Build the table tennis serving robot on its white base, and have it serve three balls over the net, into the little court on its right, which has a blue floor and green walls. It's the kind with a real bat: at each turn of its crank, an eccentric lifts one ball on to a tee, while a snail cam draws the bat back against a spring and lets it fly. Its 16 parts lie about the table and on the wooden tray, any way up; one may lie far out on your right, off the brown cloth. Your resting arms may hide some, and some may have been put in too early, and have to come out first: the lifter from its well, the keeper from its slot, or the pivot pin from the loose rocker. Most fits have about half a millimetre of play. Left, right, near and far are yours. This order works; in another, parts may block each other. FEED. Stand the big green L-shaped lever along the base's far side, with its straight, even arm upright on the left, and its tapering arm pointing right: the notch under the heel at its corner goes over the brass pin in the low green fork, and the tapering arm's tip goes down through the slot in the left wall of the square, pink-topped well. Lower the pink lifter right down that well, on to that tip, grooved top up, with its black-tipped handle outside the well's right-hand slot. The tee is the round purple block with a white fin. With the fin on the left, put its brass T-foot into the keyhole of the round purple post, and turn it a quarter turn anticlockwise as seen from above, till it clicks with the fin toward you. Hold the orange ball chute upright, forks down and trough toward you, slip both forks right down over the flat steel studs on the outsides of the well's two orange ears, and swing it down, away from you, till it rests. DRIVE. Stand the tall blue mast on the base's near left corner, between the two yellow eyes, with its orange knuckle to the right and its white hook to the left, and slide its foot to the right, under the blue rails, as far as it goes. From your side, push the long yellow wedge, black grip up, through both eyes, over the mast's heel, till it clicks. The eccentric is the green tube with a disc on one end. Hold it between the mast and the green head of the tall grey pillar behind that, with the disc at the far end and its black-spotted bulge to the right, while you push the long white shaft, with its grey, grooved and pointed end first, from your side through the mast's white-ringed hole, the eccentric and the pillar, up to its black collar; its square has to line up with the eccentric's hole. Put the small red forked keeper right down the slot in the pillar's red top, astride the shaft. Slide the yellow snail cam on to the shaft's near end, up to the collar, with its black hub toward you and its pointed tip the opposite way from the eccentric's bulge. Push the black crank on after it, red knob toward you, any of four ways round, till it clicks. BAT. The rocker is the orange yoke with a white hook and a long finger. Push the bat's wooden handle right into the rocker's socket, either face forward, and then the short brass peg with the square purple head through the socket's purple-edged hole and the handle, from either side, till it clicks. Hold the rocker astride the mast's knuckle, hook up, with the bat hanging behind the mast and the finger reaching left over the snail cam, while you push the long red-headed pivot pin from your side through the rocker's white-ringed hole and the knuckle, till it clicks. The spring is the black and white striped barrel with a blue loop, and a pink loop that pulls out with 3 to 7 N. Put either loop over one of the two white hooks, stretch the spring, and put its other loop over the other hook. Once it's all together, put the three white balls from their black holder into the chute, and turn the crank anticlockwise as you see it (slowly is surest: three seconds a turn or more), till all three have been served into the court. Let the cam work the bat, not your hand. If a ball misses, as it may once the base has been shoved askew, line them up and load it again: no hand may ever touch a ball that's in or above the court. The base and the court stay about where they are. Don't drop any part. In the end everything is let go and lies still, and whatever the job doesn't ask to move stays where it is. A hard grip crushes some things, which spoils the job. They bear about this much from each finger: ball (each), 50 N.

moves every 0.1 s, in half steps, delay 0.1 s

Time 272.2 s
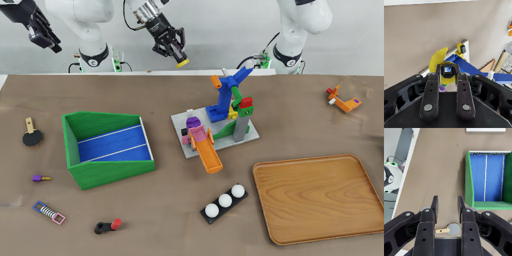C555 R409641414531594511532501405031e403587524 L500686454561569461575434500025e567597495

L604484509488560430490
L604484505486558428490
L600486501484554427490
L598486497482552425490
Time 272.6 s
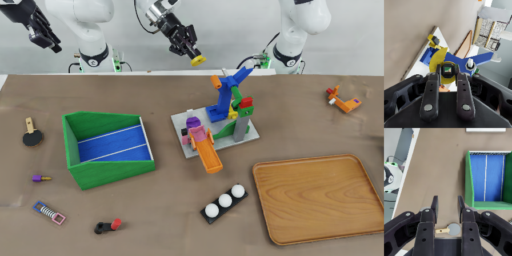C555 R409641414531594511532501405031e403587524 L512683455567540437545411492025e567597499

L590488493482546429490
L580488489482542433490
L565490478488532444490
L553492470492524454490e510494496
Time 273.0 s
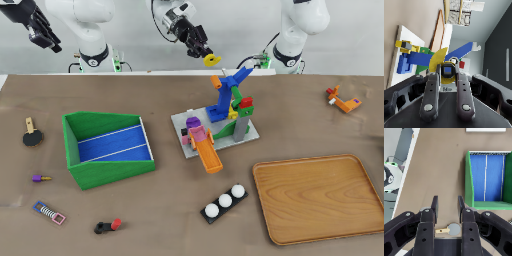C555 R409641414531594511532501405031e403587524 L523681453560509421514401499025e567597502

L543496459497514468490
L538500451503508478490
L529502461506504486490
L523504477510502488490
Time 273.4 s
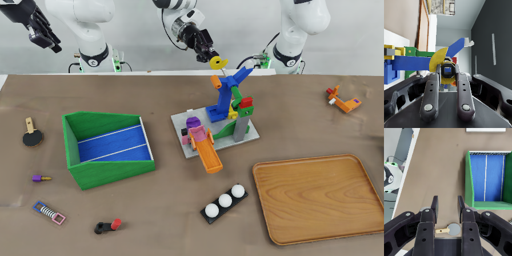C555 R409641414531594511532501405031e403587524 L527680447557499418504400505025e567596501

L514504490512502490490
L510504498512504490490
L510504500510504492490
L510504498510504492490
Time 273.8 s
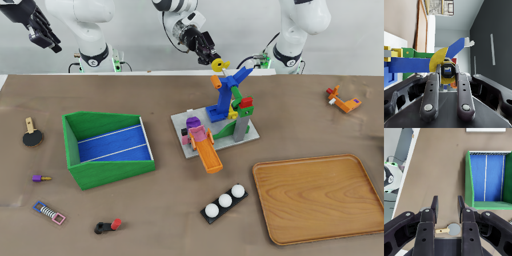C555 R409641414531594511532501405031e403587524 L527680446557499418503400504025e568596500

L512502498508504494490
L510500496506502496490
L508500498
hold
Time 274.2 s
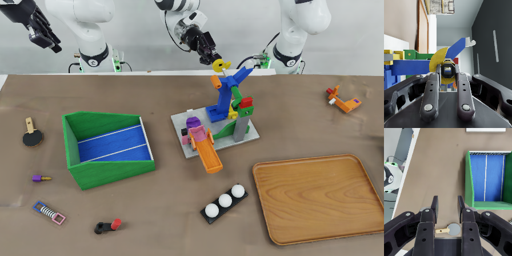C555 R409641414531594511532501405031e403587524 L529680446556500417500400500025e569595500

hold
hold
L498502500
L498502500
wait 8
L498502500
L498502500
L498502500
L498504496
L500504490500496502490
L502504488
